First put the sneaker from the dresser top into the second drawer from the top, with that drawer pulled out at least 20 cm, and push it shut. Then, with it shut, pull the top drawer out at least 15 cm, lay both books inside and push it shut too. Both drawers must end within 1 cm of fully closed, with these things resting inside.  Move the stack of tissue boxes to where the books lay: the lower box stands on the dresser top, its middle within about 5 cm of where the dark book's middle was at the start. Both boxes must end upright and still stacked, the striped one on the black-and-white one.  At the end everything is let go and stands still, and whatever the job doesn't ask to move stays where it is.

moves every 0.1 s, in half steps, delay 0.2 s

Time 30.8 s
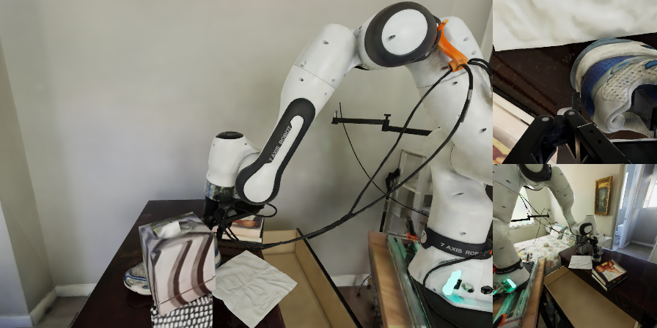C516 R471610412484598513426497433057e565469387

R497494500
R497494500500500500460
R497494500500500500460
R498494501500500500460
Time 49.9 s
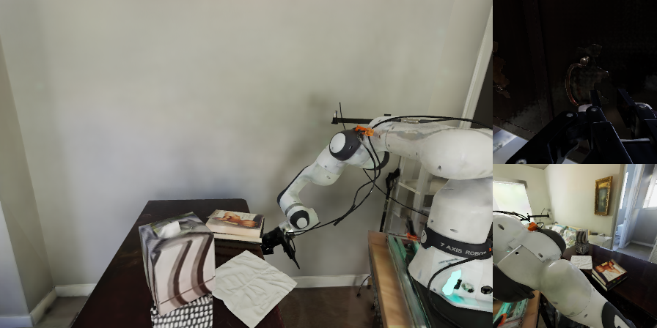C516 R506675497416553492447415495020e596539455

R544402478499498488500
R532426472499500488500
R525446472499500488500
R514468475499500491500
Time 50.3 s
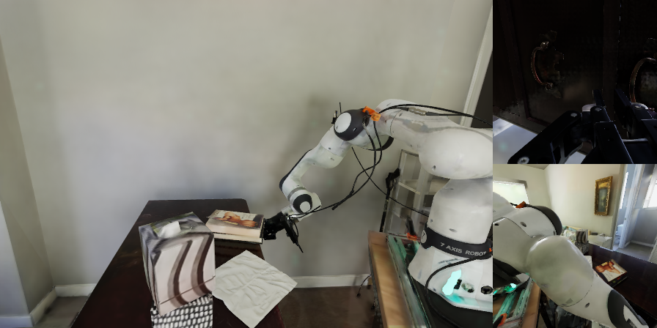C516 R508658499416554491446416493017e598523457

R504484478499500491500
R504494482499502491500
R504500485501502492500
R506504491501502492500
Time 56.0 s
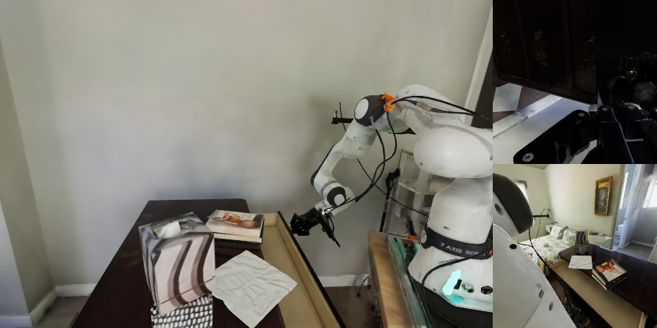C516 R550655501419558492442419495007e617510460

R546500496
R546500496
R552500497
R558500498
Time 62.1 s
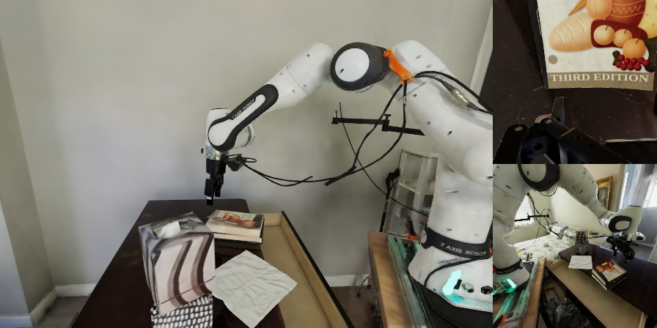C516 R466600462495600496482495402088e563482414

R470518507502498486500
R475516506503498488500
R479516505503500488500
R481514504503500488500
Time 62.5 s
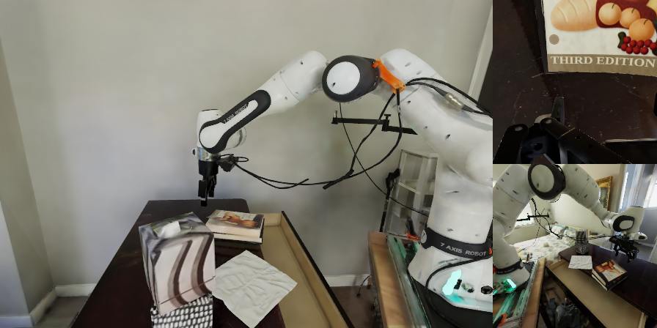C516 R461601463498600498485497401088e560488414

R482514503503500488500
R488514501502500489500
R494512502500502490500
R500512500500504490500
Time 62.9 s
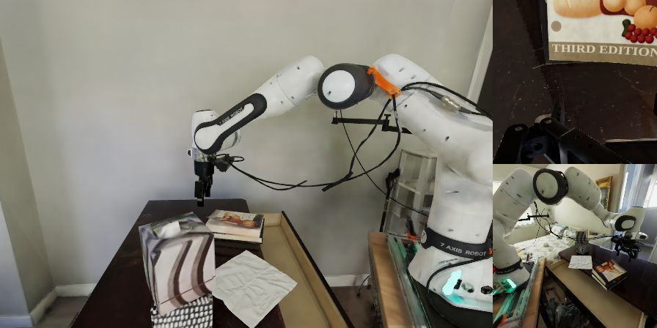C516 R458602464499600499487499401088e558492414

R503510500500504490500
R506510498500504490500
R505508496500504490500
R503508498500502493500
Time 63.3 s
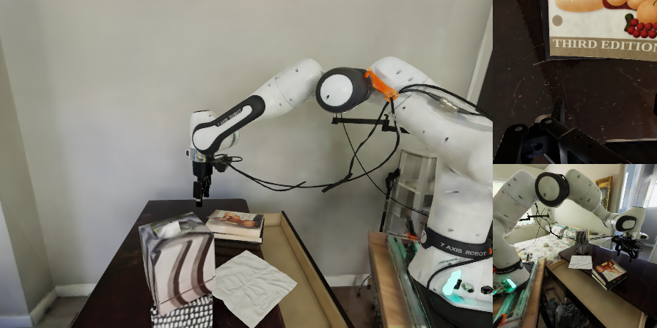C516 R457603465500600499487499401088e557494414

R500504497
hold
hold
hold
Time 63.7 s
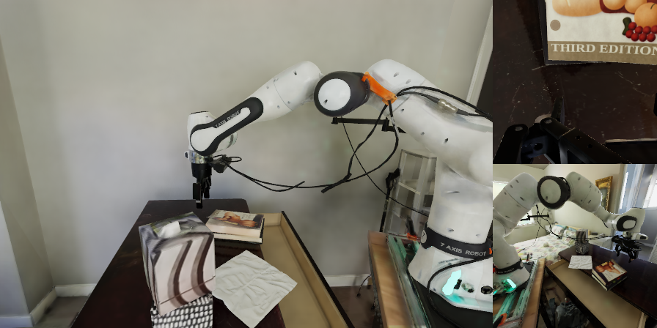C516 R457604464503600499487500401088e556496414

hold
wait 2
R500530497
R499560496500498500500
R496582495500496500500
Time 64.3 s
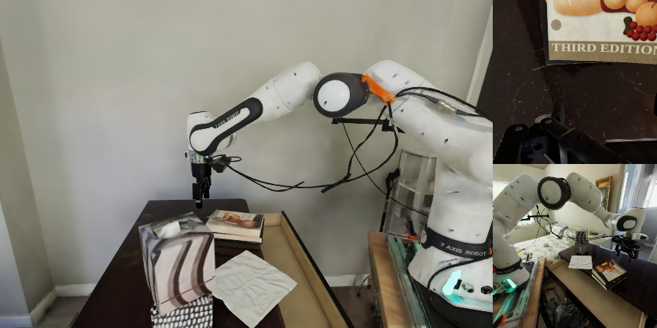C516 R457604464504600500486500401088e555497414

R492596499
R485602503502496506500
R482572506502496506500
R484566509502496506500
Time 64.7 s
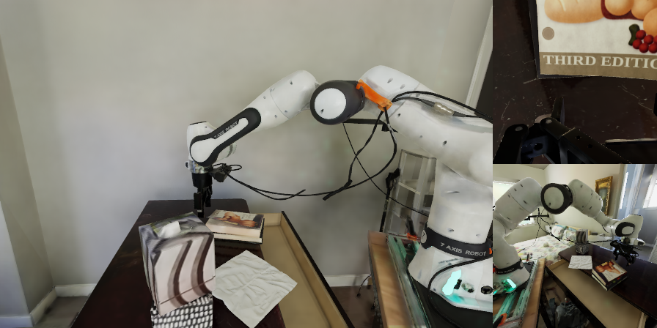C516 R459614463506600498487499401088e554501414

R486564508502496506500
R503548510502496506500
R518534512502496506500
R534518513502496506500
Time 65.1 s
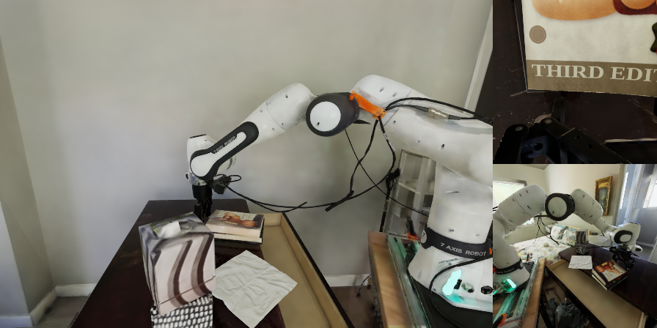C516 R459625463506600499487500401088e552508415

R547504510500496507500
R559496507499496506500
R570490501
R573482499
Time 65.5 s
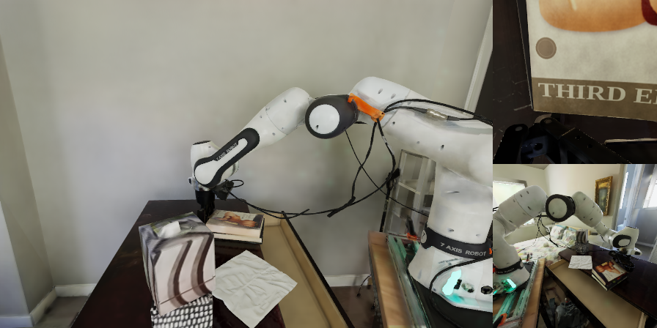C516 R461630465504600501487502401088e553508415

R571478496494496499500
R555468495494496499500
R540460491496496501500
R527428490494498505500
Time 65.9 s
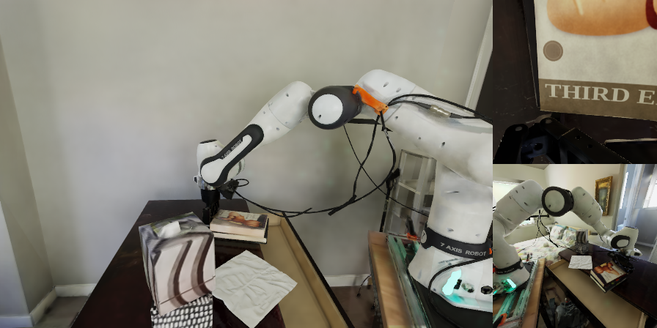C516 R467628466504600501486502401088e554502416

R522400486492502506500
R524374485488506511500
R526356481485512513500e566380502
R547374473481518518500e578372505
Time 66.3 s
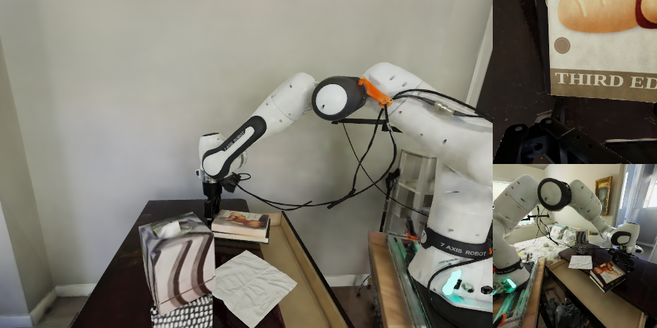C516 R467620467502600501485502401088e557496415

R565396468476522522500
R590432460474528526500
R603458458475532530500
R613476455476532535500
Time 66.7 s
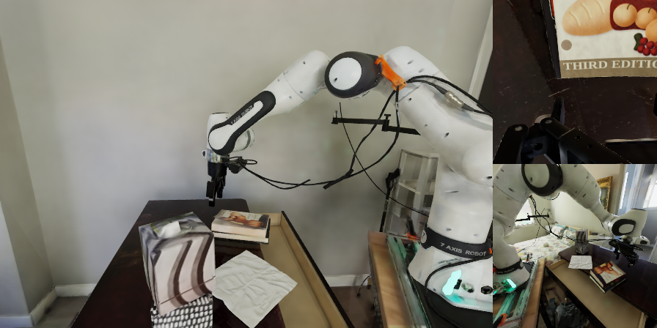C516 R470603468495600495476494403088e564483416

R620482455479532535500
R598482461487522527500
R600480465489524525500
R599476463487526527500
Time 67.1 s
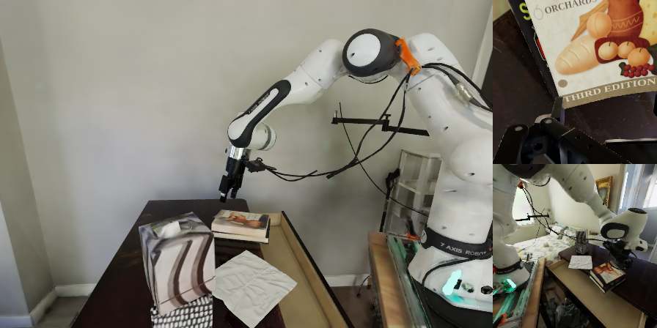C516 R482601466478596485461477411088e576472419

R581478469491520521500
R593480475492522523500
R598480476492526526500
R585482478495520521500
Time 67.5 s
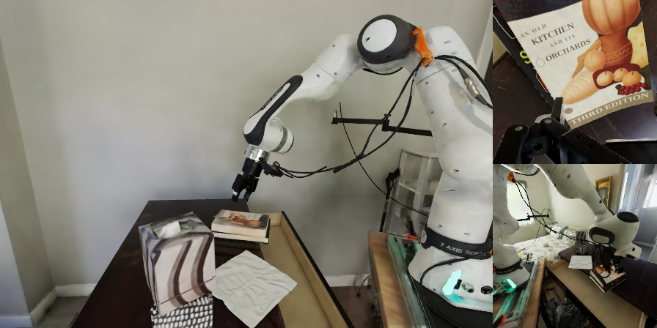C516 R492600462466592480453465419088e585465420

R599484480494524519500
R604484479494528522500
R588486481497522517500
R599490483496524518500
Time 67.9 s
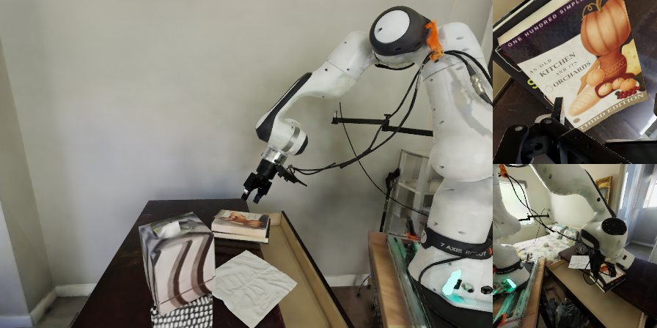C516 R501598460452585478448452429088e593461421

R605490481493528517500
R607494474489532523500
R611498472486534525500
R601506472485534528500
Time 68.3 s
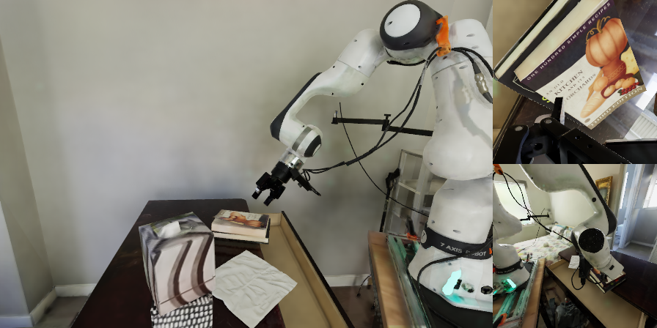C516 R511598460440577480445442441088e600458420

R591514472485536528500
R576524472485536528500
R566534472484536526500
R556546475484536526500
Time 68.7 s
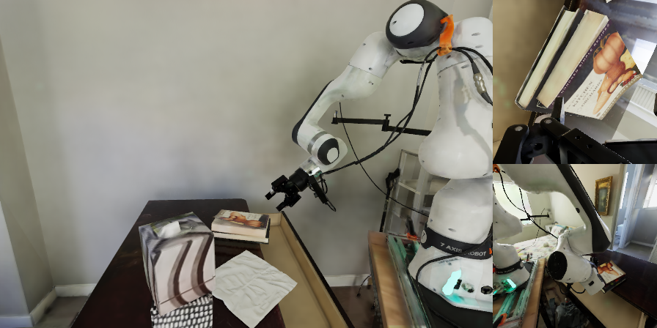C516 R522599458425565485446427458088e606457422

R548558475483538524500
R540568476483538524500
R535574477482540526500
R531572478483538524500
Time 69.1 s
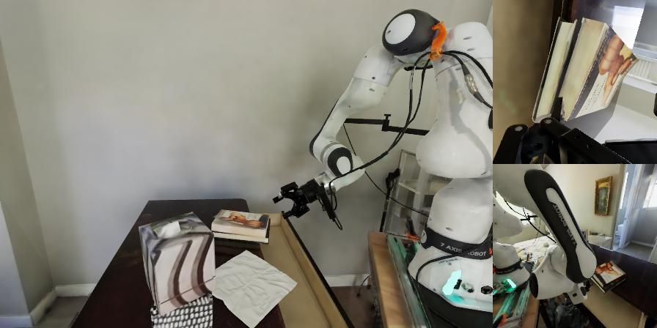C516 R527604456414551494452416476088e609461428

R529568479485534521500
R528560480487530517500
R524542485493520507500
R521534488495518506500
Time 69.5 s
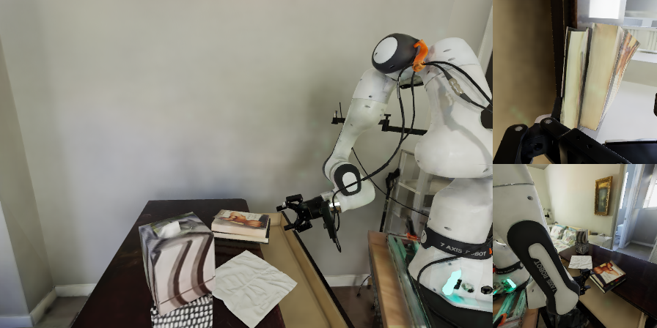C516 R529612454408538504462408493088e612471440

R516528491496516505500
R517526490496516505500
R518530487495516504500
R519532486495516504500
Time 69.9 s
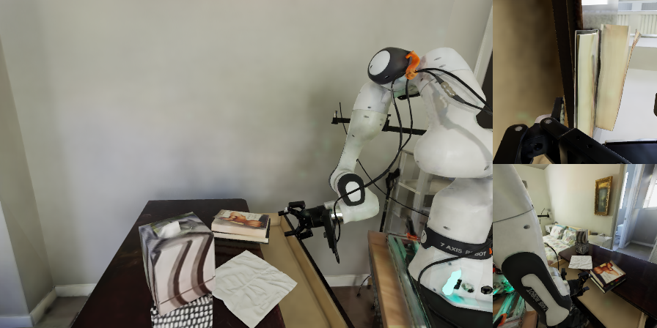C516 R530616453406532510468405500088e615478446

R519532486495516504500
R519528489498514501500
R517522490499510498500
R516516491500508497500
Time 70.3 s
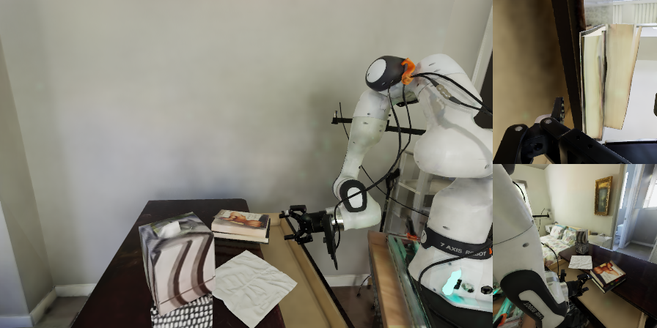C516 R530619452405528515473404505088e616483450

R515510489501506494500
R515508489503504493500
R516506488503504493500
R514506485501502494500
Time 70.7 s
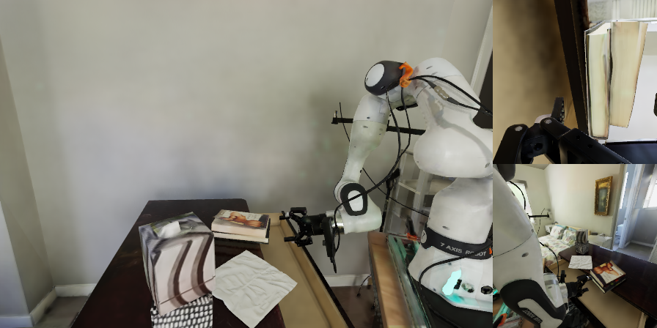C516 R530620453405527516474404506088e617485451

R514504485
R509502489
R505500494
hold
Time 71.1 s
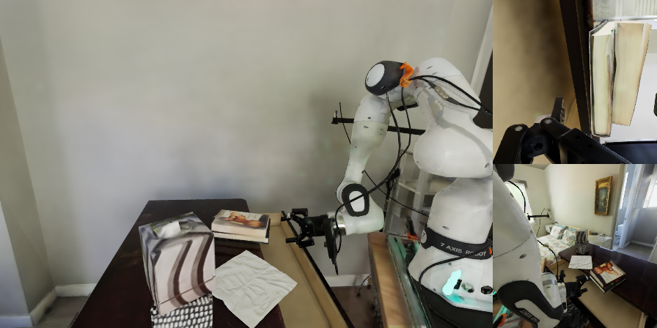C516 R532621451406528518472404505088e617485451

hold
R496498501
R496498501
R498498504
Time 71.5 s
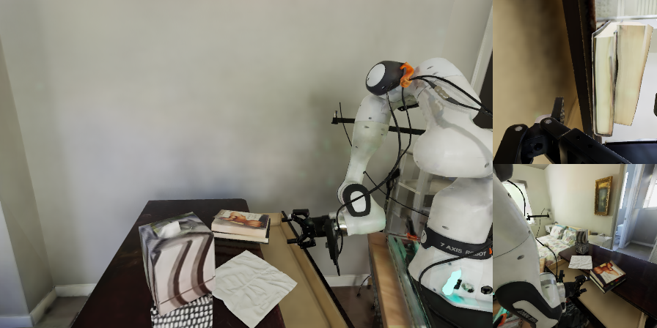C516 R532621451406529518471404506088e618485451

R498498504
R501498504
R501498504
hold
hold
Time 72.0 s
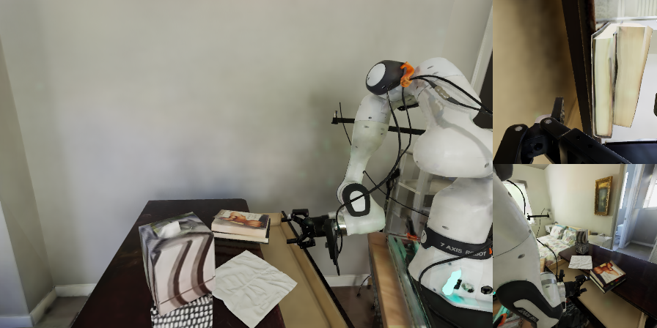C516 R532621451406529518471404505088e618485451

hold
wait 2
R477500499500506507500
R457500499501510512500
R441500501502510513500
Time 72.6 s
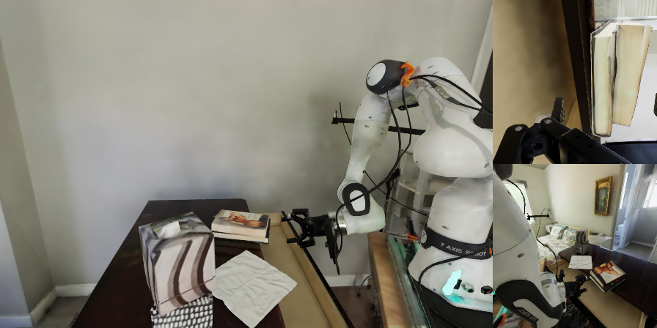C516 R532621451406529518471404505088e617485451

R434504501503508515500
R435510505503506510500
R434514508503504508500
R438512510504502505500
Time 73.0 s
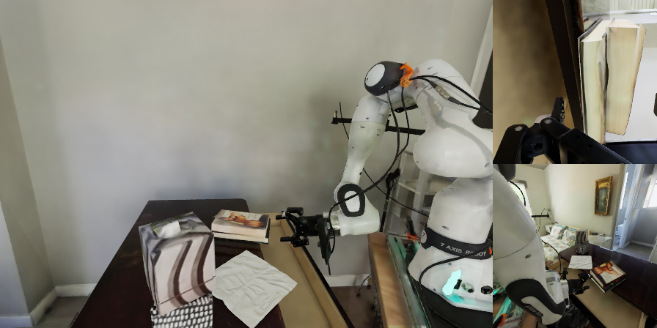C516 R524619452406525522476403507088e616487452

R444512508
R452514505
R467516502
R473520500
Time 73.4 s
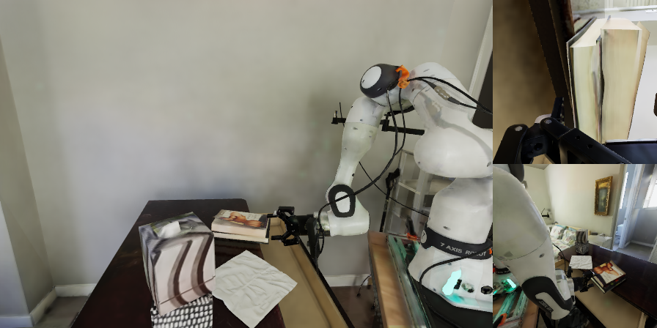C516 R517619454405523523478403506088e613489453

R476520500
R476520500
R472518498
R472518498
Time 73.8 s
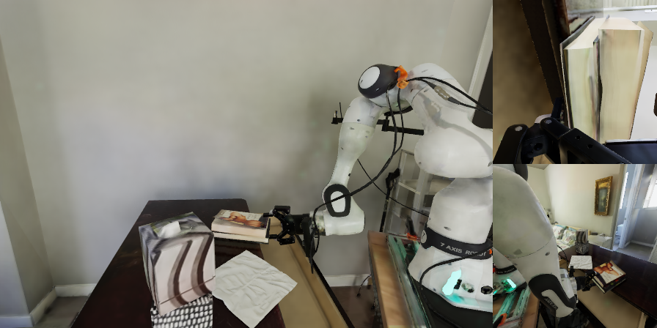C516 R514618455405523523478403506088e611490453

R473518497
R479520495
R485520496
R489520495
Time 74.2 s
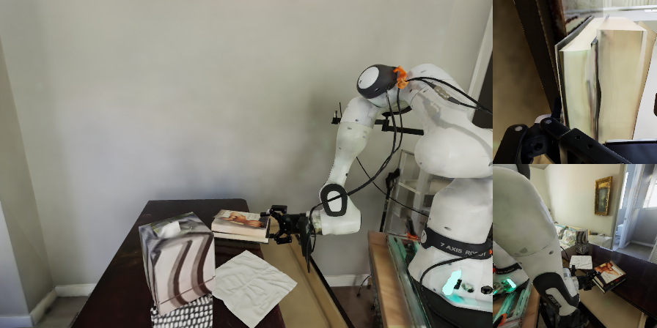C516 R512618455405523523478403505088e610490452

R491518494
R491518494
R491518494
R493516493
R495514496
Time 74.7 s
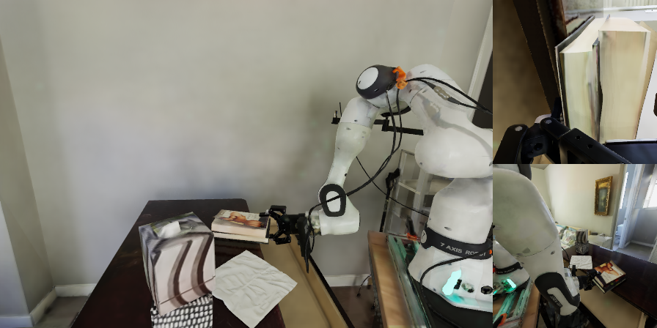C516 R511619455405523523478403506088e609491453

R499508498
R502504503
R505502504
R504500502
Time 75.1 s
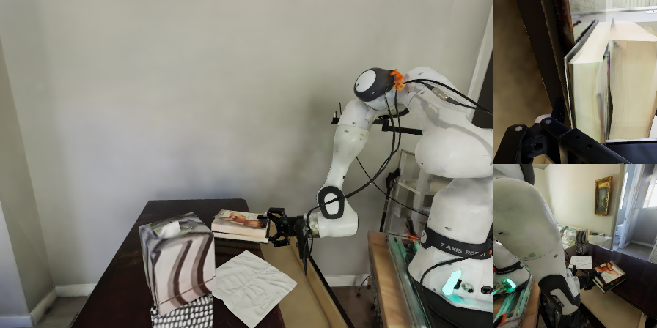C516 R509621454405523523478403506088e608493453

hold
hold
R502496499
R502496499
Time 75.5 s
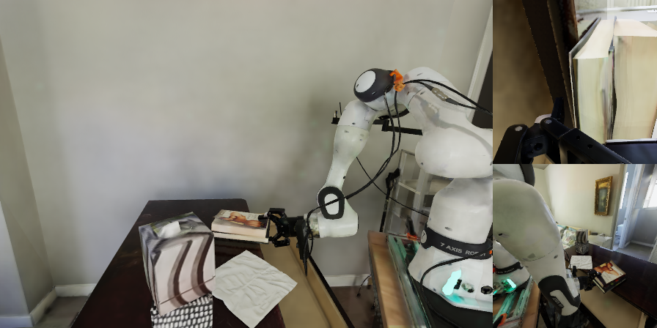C516 R510621455405523523477403506088e608493453

R500496500
R500496500
R500496500
R500496500
R501496502
R501496502
R501496502
R500496500
R500494500
R500494500501500502460
R500496500501500502460
R502496499500500500460
R503498498500500500460
R500496497500500500460
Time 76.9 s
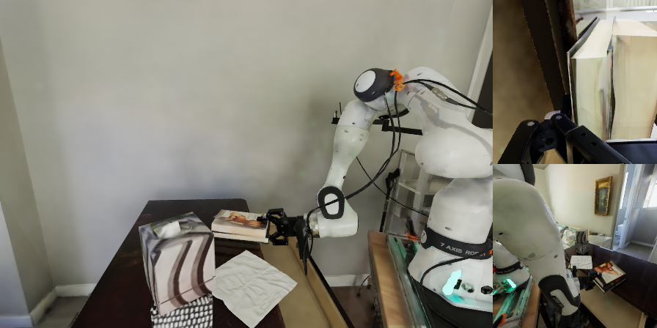C516 R510621455405523523478403505065e608493453

R500496497498500501460
R500496497498500501460
R500496497
R500496497
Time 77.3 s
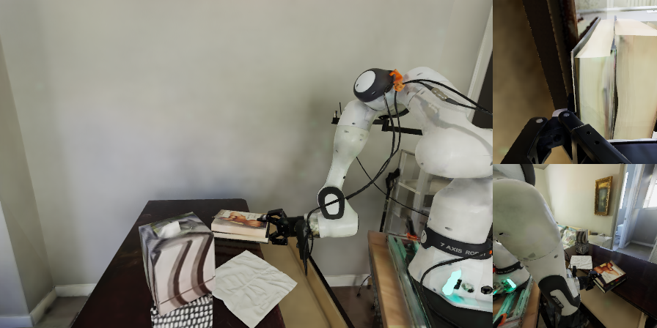C516 R510621455405523523478403505064e608493453

R500496497
R500496497
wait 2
R500478500
R502458499
R504422499501496504490
R507392500502492506460
R512380503503486508460
R518378504503480508460
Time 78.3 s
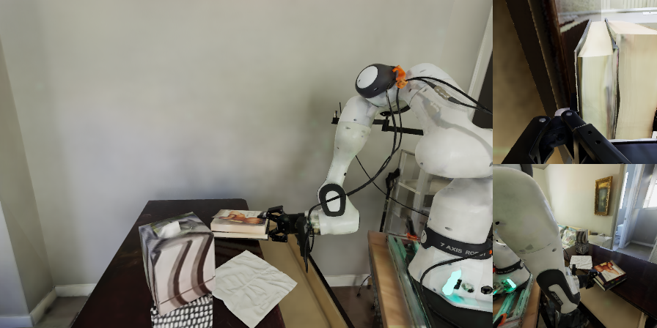C516 R510616455405522522479402505059e608488451

R521398505505468506460
R517412507506462505460
R513430511507456503460
R512446513507454503490
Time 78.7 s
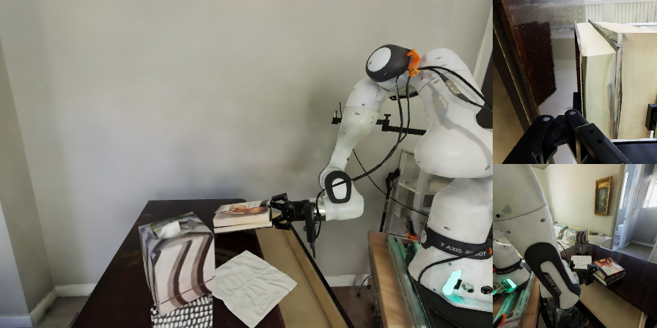C516 R513604454403521512479402502056e611476445

R508458519508452501490
R506464525508450501490
R504470529508450501490
R504474529506450501490
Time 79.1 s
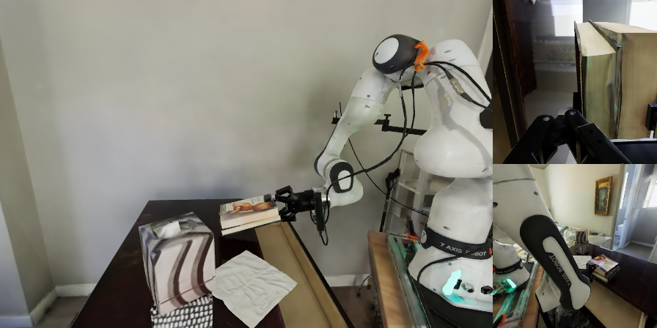C516 R517599452403522489478403494056e613471440

R502476530506450501490
R501476529506450501490
R500476527504448502490
R502476526502448503490
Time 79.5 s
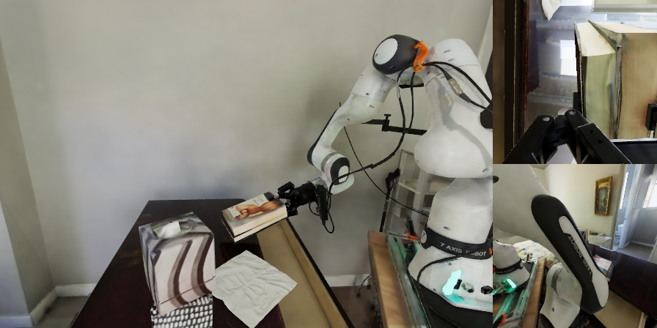C516 R521598453410527466477404484056e613471440

R502480526501448504490
R504484526501450504490
R507488530498450504490
R508490531498450504490
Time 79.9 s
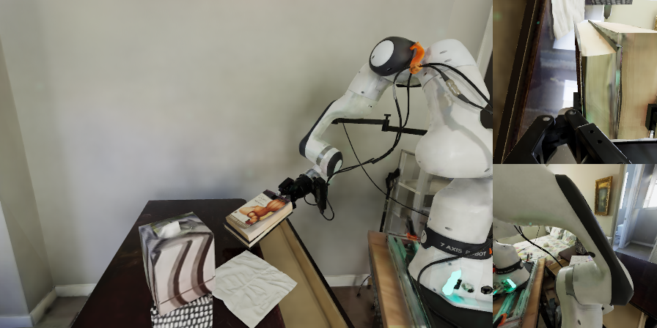C516 R524596453423533444478406474056e611472441

R508490531500448503490
R509490533498448501490
R509490533498448501490
R511490532498448501490
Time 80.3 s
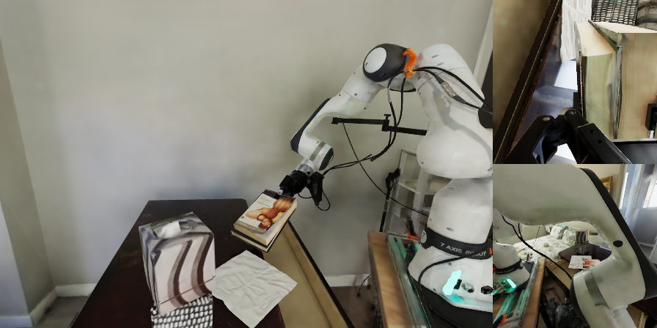C516 R527596454441536428484407467056e608476443

R512492533497450500490
R513494532497450500490
R508496531496464501490
R508496531497466500490
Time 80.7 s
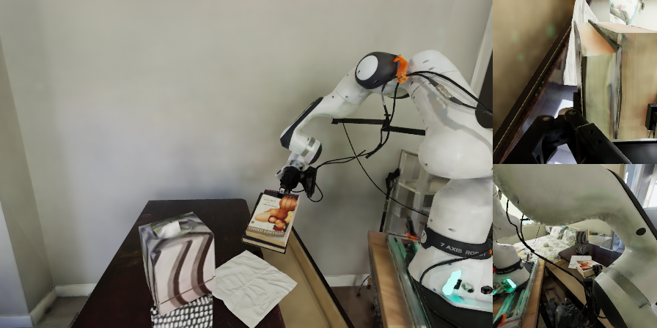C516 R530595455463540416491408461056e603481446

R512496531496464498490
R511494529496468498490
R511492529496466498490
R511492529496462498490
